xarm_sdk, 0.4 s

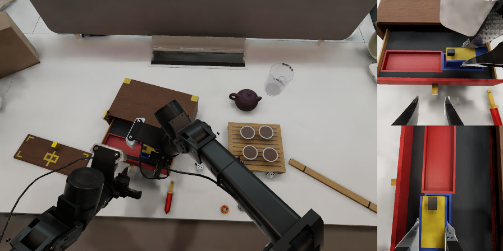R 384 101 99, 11 52 -85, 97 -23 -2, 28. L 316 179 136, 70 -18 -69, -24 -97 0, 26. Camera 154 -3 750, 44 2 -90, 5 -100 0
right.set_servo_cartesian([383.5, 100.6, 99.2, -178.7, -32.1, 76.1])
right.set_gripper_position(270)
left.set_servo_cartesian([316.2, 178.6, 136.5, 179.9, -46.1, -14.0])
left.set_gripper_position(252)

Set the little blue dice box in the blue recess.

right.set_servo_cartesian([387.6, 100.5, 97.3, -179.8, -31.9, 76.1])
right.set_gripper_position(0)
left.set_servo_cartesian([316.1, 178.6, 136.4, 180.0, -46.2, -14.1])
left.set_gripper_position(254)
